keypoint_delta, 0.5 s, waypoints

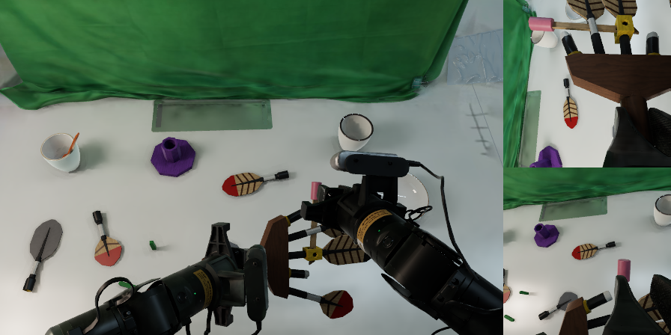R 129 546 283, -21 66 72, 97 21 9, 26. L 2 633 205, 49 71 50, 4 56 -83, 22. Camera 824, 1 86 51, 100 -2 0

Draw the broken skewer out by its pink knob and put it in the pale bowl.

R497501502503498502494496503 L498489498507482522508506485
